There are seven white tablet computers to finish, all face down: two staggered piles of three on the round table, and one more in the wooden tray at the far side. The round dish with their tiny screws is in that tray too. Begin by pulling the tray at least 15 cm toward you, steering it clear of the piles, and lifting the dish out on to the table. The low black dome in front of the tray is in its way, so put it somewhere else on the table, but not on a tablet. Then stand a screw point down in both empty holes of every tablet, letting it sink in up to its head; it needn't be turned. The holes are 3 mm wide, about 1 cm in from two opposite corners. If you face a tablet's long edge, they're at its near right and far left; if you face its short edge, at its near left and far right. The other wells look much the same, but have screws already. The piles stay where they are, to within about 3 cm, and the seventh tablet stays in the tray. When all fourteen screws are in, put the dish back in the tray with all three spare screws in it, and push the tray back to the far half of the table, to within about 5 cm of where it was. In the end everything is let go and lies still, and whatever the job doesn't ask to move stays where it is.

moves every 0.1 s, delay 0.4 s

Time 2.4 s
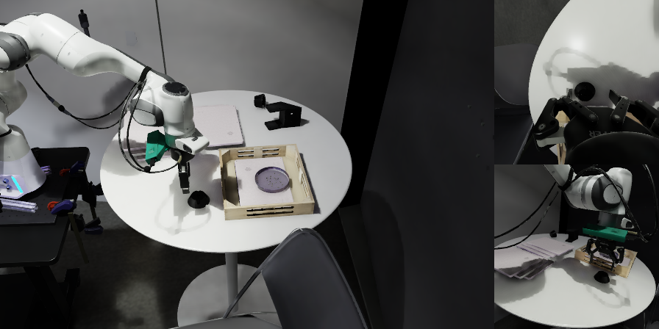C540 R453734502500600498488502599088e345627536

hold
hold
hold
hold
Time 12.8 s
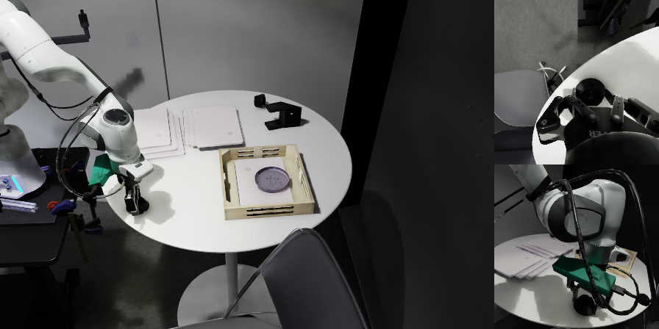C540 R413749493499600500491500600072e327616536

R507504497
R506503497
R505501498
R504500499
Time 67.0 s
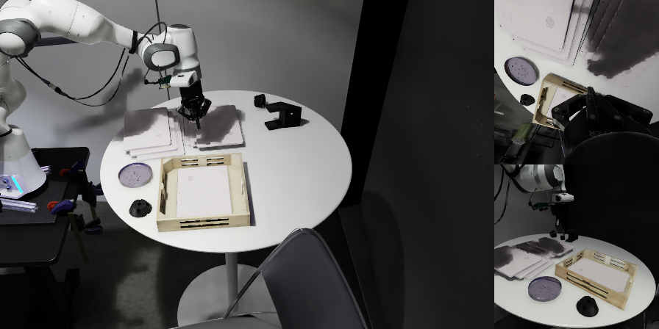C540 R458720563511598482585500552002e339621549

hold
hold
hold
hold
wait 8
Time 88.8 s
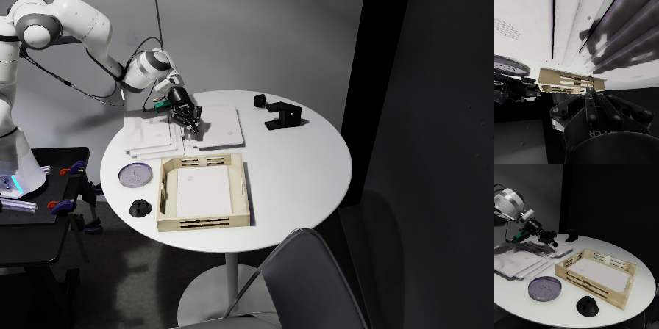C540 R455731569545555430584501554007e341624565

R470496477510474509500
R469497480509474510500
R470498481509474510500
R470498482508474511500
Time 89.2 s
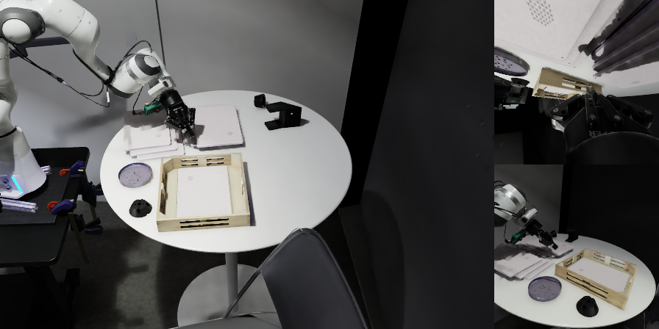C540 R450732565551565444573501568007e333618560

R471498483507475511500
R471498484507475512500
R473498487506477511500
R479498490505482508500
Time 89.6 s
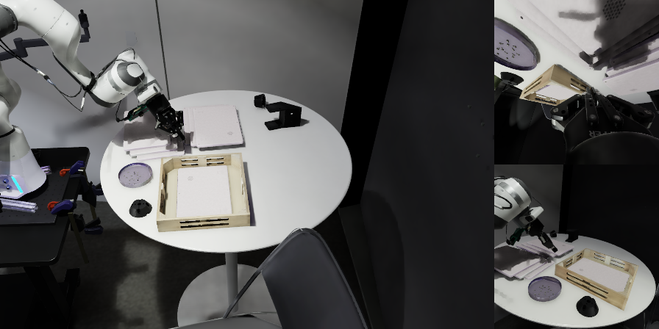C540 R443732559555575464554501584007e322613554

R482498491503484507500
R485498492503486505500
R486497492502486505500
R487497492502487504500
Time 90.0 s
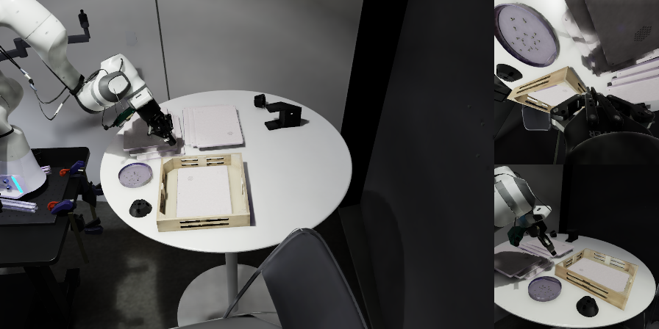C540 R435732554551584481534501594007e316611551

R486496491501485505500
R488496494501487504500
R484496490501484506500
R480497488500481509500
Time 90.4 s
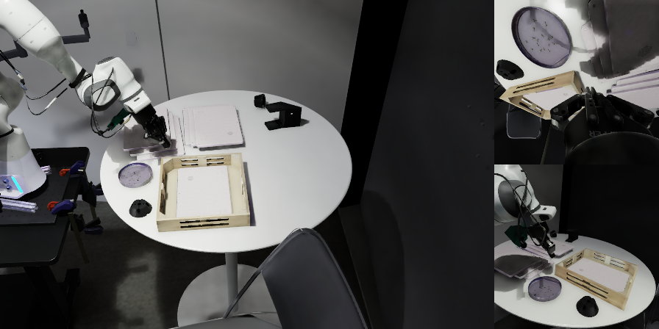C540 R431732551545589490521501598007e312610551

R477496485500478511500
R476495483499477512500
R478494483499476512500
R480494483498476512500
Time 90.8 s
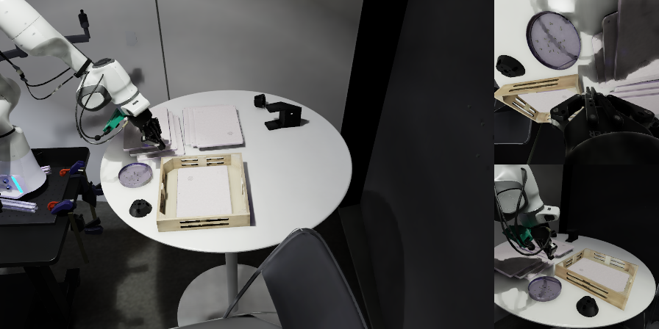C540 R426733548540592497507500600007e308609550

R481494483498476512500
R482495482496477512500
R483495481495477512500
R491495484496484508500
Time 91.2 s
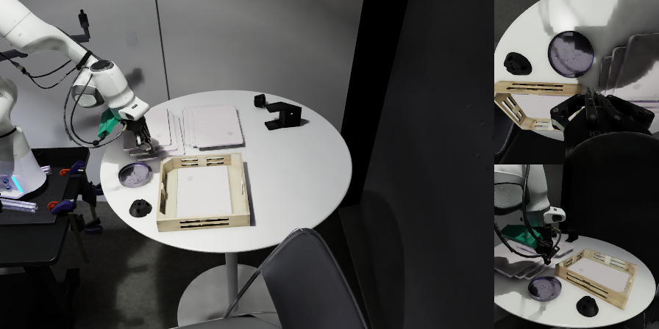C540 R418733544527596504484500599007e303608548

R493500484494484508500
R494503484493483508500
R497504485494486507500
R502507487494489505500
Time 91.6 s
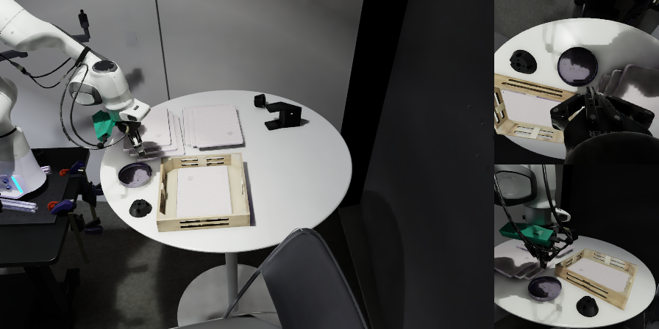C540 R410733540513599507461499592007e301608547

R506509487495492504500
R507511488495493504500
R508511488495494504500
R510511489495495503500
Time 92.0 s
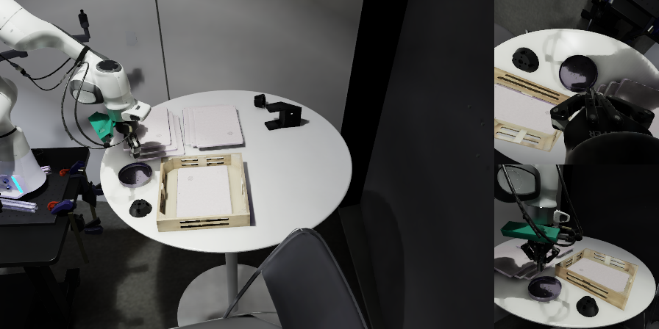C540 R406734539505600505448498585007e301608547

R511510489496497502500
R511507489496498501500
R511506489497499500500
R511504489497499500500
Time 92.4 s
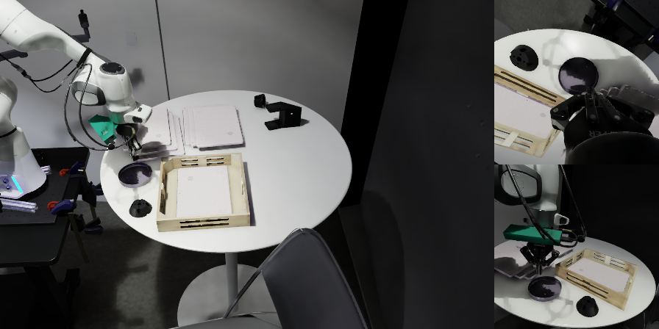C540 R405736538502600503442498581007e303608547

R512503489497500499500
R512502489497500499500
R512502489497500499500
R512502489497500499500
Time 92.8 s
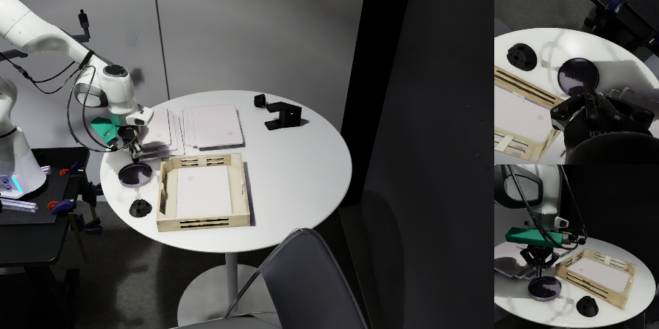C540 R404738538500600503440498580007e305608547

R512502489497500499500
R511502491497500499500
R509502494
R506502497
R503501500
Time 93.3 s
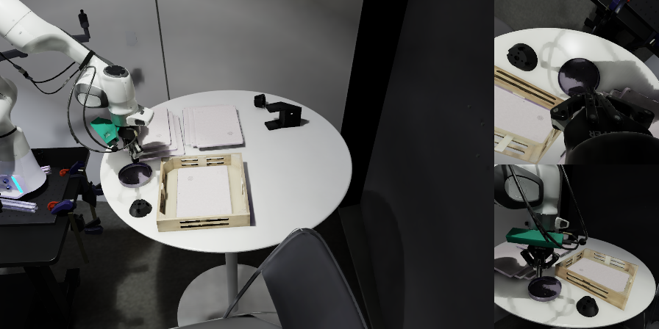C540 R405739537499600502440498580007e306609547

hold
R499498501
R498498501
R498498501
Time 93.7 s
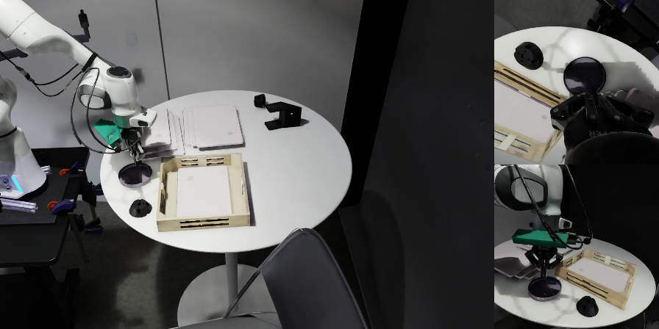C540 R408739535500600500439500580007e309609548

R498498501
R498498501
R498498501
R498498501
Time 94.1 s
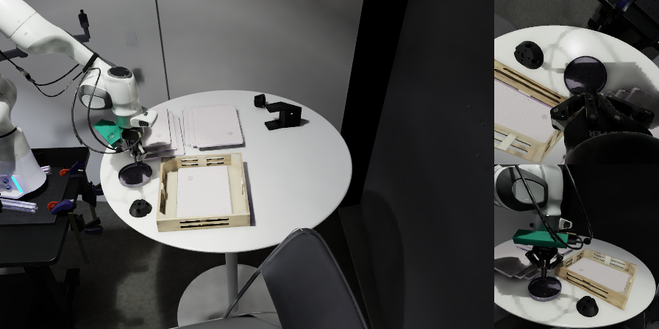C540 R408739535500600500439500580007e309609548

R498498501
R498498501
R498499501
R497500501
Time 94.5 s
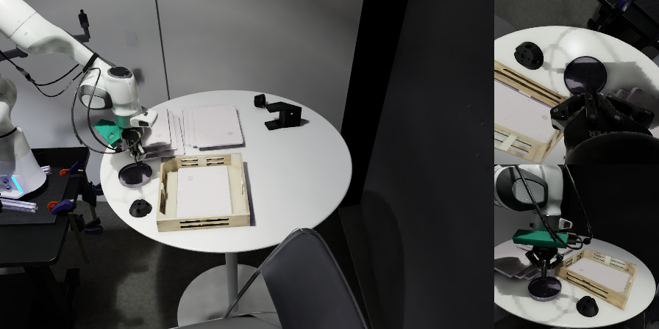C540 R408739535500600500440500580007e309609548

R497501501
R497501501
hold
hold
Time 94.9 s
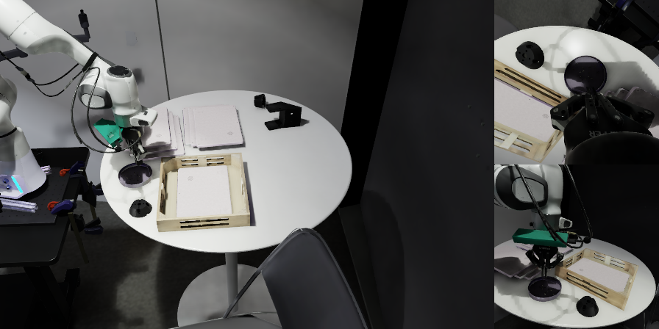C540 R408739535501600500440501580007e309609548

hold
hold
hold
R500508500
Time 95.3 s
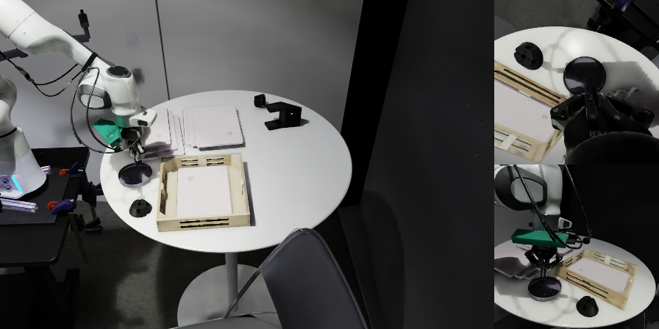C540 R407739536500600500440500580007e308609548

R500515501
R501520501
R503520501
R505520500
R506519500
R506518500
R506516500
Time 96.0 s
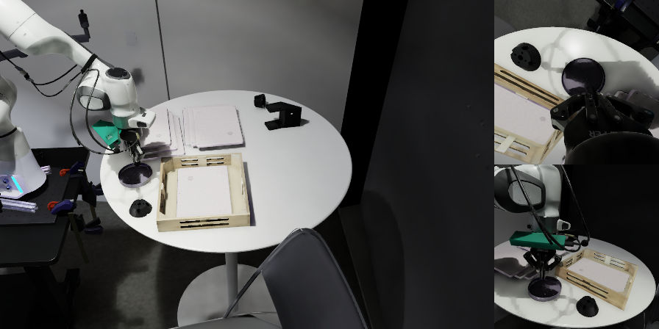C540 R406741536500600500440500580007e309609548

R506512501
R506509501
R506507501
R506506501
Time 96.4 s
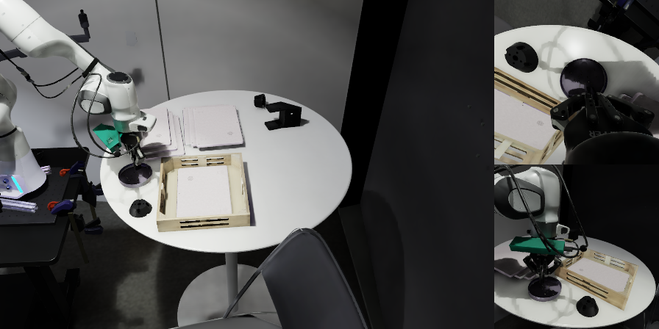C540 R406745536500600499440501580007e311609548

R506506501
R505506501
R504505501
R504503500
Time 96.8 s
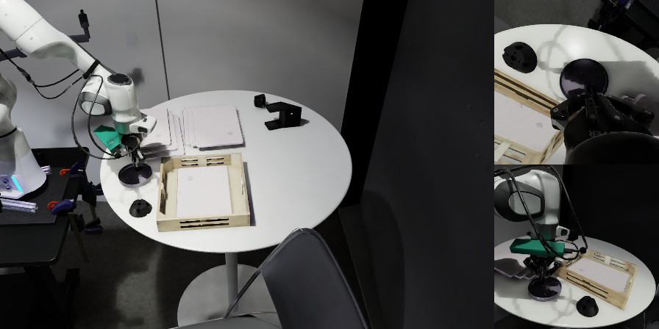C540 R406746536500600499440501580007e312610548

R503501500
R503500499
hold
hold
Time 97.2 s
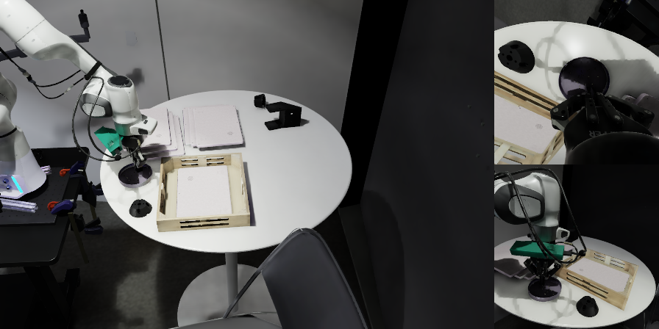C540 R407748536500600500441500581007e314610548

hold
R499501500
hold
hold
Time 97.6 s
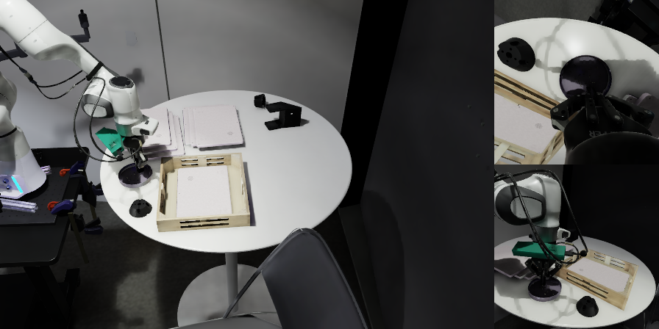C540 R408748536500600500440500580007e315610549

hold
R499501500
hold
R499502500
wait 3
R500501500
hold
R500502500
hold
R499502500
hold
R499502500
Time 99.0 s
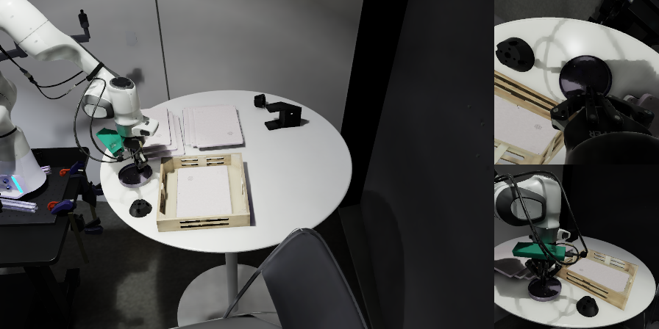C540 R408749536500600500440500580007e316610549

R499502500
R499502500
R499502500
R499502500
R499502500
R499502500
R499502500
R499502500
R499502500500500500494
R499502500500500500494
R499502500500500500495
R499502499
R499501499
R499501499
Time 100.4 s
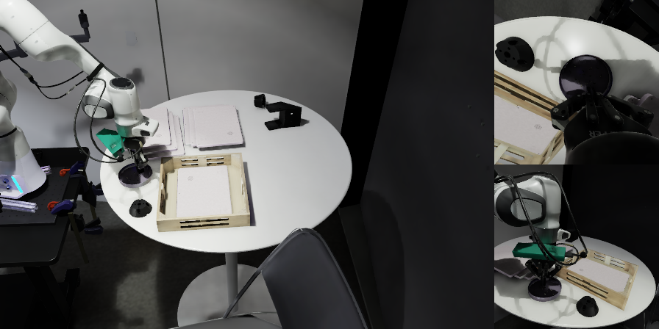C540 R408749536500600500440500580004e316611549

R499501499
R499501499
R499501499
R499501499
R499501499
R499501499
R499501499
R499501499
R499501499
R499501499
R499501499
R498502499
R498501499
R498500499
R498496499
R498491499
R497480502500499500498
R496469504
R491453512500496501498
R485440519500493501498
R482434524499491501498
R479433527499491500498
R480444522499493501498
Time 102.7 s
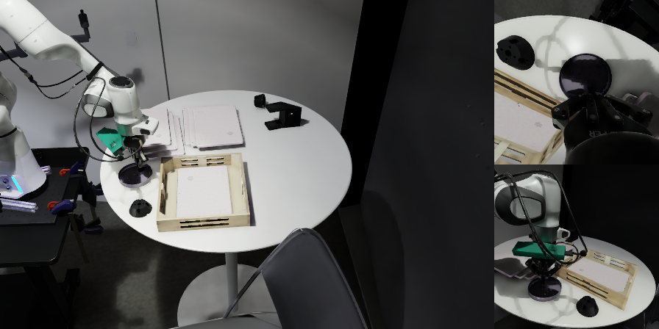C540 R408747537501600500439500580002e314610549

R481456517498495501498
R484472507498497501498
R487483501497499501498
R489490498497500502498
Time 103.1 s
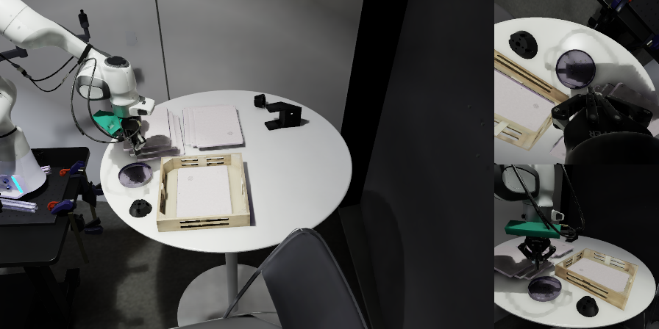C540 R406732544501600502433500574002e302608548

R490492497497501502498
R491492497498501502498
R492491498498501502498
R494491498
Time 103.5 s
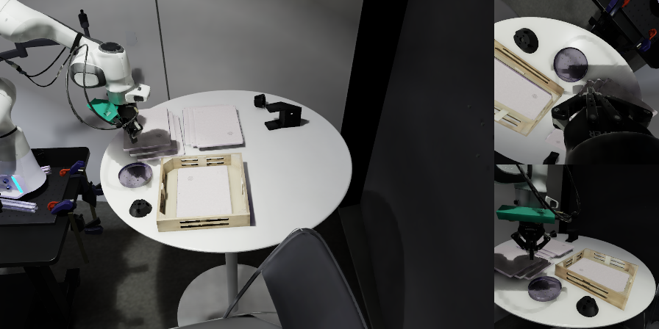C540 R404725548502600502430500571002e294608547

R496492499
R498495499
hold
hold
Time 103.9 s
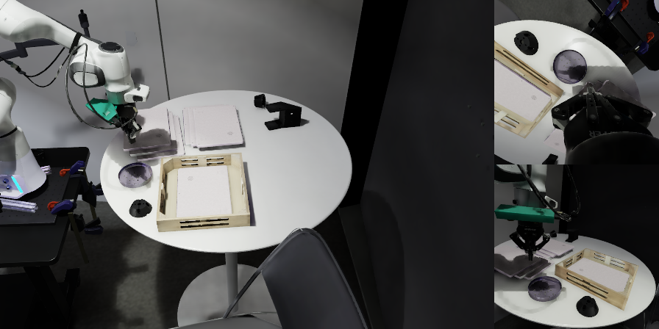C540 R402725547501600501429500571002e294608547

R501502500
R501502500
R501502500
R501502500
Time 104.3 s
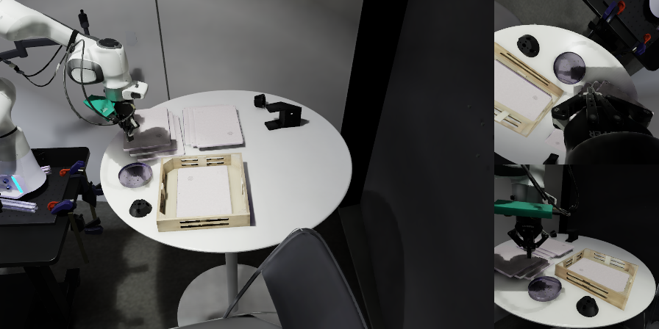C540 R401723547501600500430500572002e291608546

R501502500
R501502500
R501502500
R501502500
R502502500
R502501500
R502500500
R502499500
R502499500
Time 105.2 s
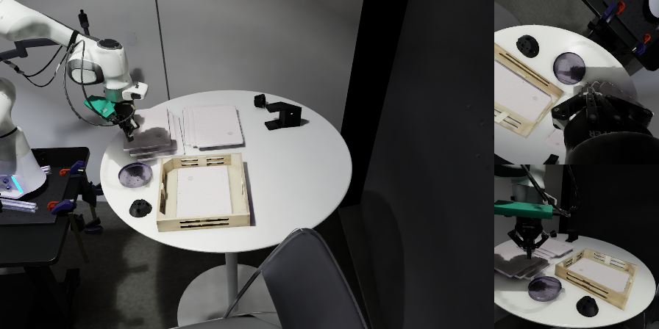C540 R401723547500600500430500572002e292608546

R502499500
Re500500500
R499501501501499500498e501500501
R496505501503497502498e501500501
R491508502506496503498e502500502
R485512503509494505498e503500503
R480515503512492506498e503500503
R475517504515491506498e503500504
R473518506517489506498e503500504
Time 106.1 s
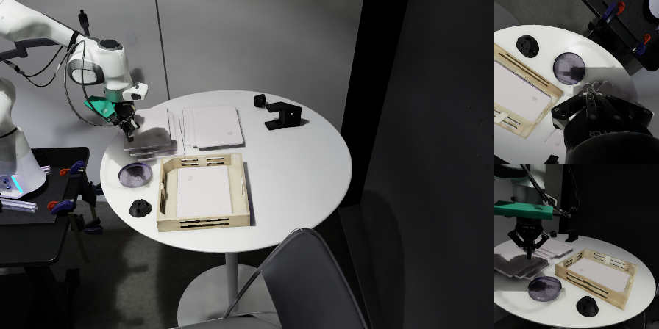C540 R401724547500600501430499571002e292608546

R472518509519489505498e503500505
R472517512521488503498e504500505
R474515514522488501498e504500505
R476513516524488498498e504500505
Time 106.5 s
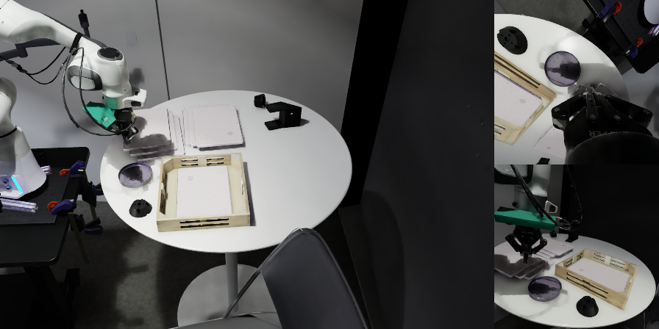C540 R397727549494599511426488566002e294608547

R479511517525489495498e505500504
R482508518525489492498e505500504
R485506519525490490498e505500503
R489503519525491487498e505500503
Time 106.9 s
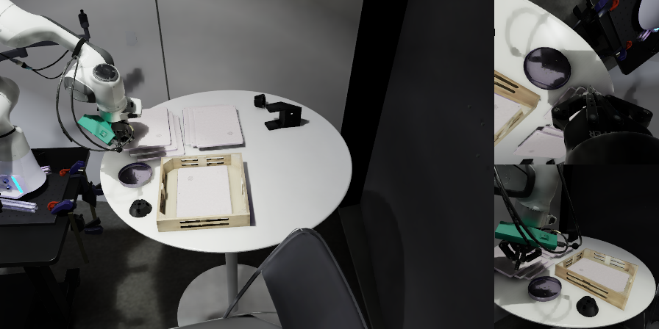C540 R390732552489595529420474554002e296608548

R493500518524493484498e506500502
R497498516523495482498e506500502
R500496514521496481498e505500501
R503494511519497480498e505500500
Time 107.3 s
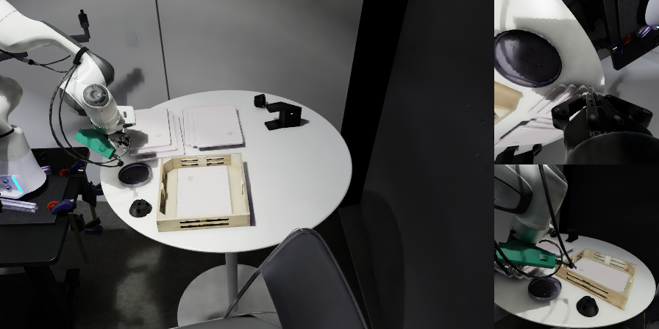C540 R386735557491586550414468539002e298608548

R505493509517499479498e505500500
R507493507515500479498e505500500
R507493505513501480498e504500500
R507493504511501482498e504500500
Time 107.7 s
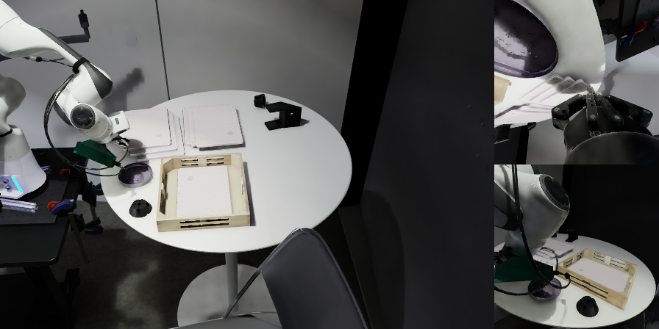C540 R386735561501574567408475529002e300608548

R506493503509501484498e503500500
R504494502507501487498e502500500
R502496501505501490498e501500500
R500497502504501493498e499500501
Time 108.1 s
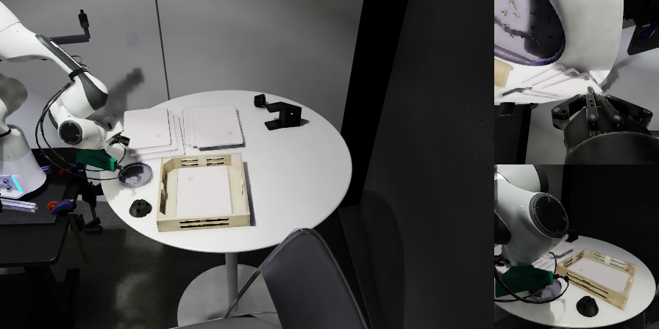C540 R389733563514563577404488527002e301608548

R499497502503500495498
R498497502502500496498
R498498502502500496498
R498498501502501497498
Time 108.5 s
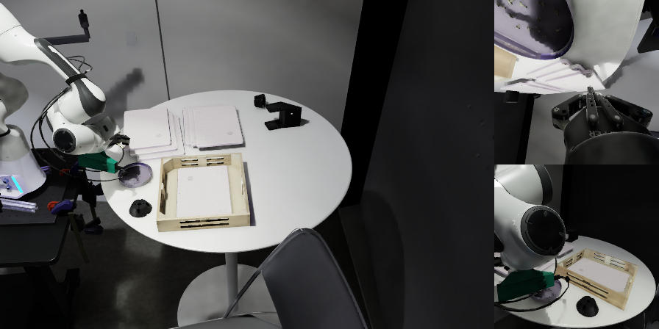C540 R391732563520557580404496527002e302608547

R497499501
R498499500
hold
hold
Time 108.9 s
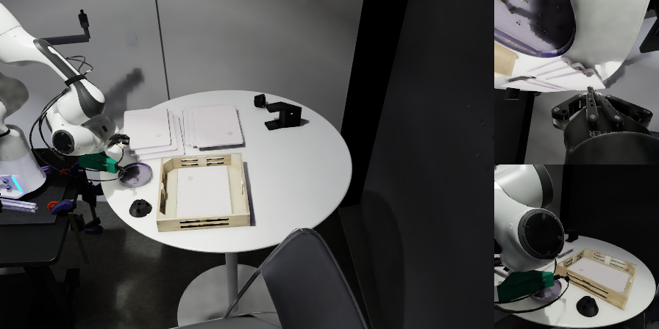C540 R391732564522555580404499527002e302608547

R500498501
hold
hold
hold
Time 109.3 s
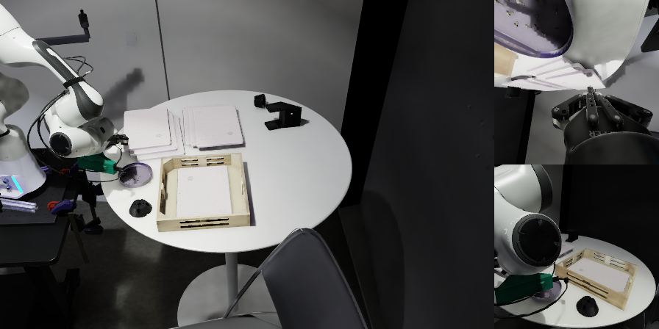C540 R391732564523554581404500528002e302608547

hold
hold
hold
hold
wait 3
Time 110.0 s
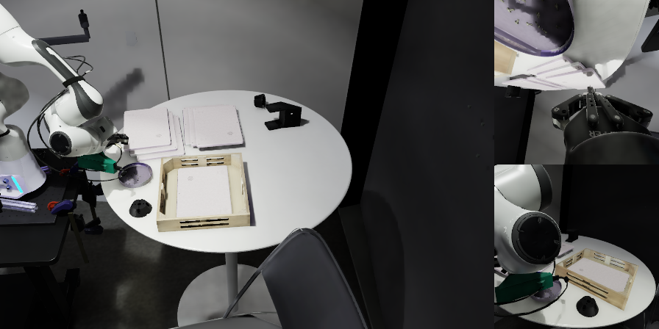C540 R391731564523554581404500528002e302608548

R500505500
R500510500
R500515500
R501519499
R502518499
R503520498
R503520497
R503520497
